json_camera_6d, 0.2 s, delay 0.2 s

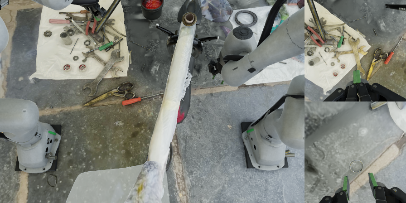R 314 -106 1220, -1 40 92, 84 51 -21, 42. L -204 -317 963, 9 23 97, 78 59 -21, 0. Camera 1147, -1 -36 -93
{"right": {"position": [0.314, -0.106, 1.220], "rotation": [0.550, -0.763, 0.340, 0.835, 0.509, -0.208], "gripper": 0.042}, "left": {"position": [-0.204, -0.317, 0.963], "rotation": [0.617, -0.778, 0.123, 0.782, 0.586, -0.213], "gripper": 0.000}}

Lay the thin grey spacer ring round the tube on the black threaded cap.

{"right": {"position": [0.314, -0.106, 1.220], "rotation": [0.551, -0.762, 0.341, 0.835, 0.510, -0.209], "gripper": 0.042}, "left": {"position": [-0.270, -0.331, 1.069], "rotation": [0.391, -0.911, 0.132, 0.917, 0.374, -0.137], "gripper": 0.000}}
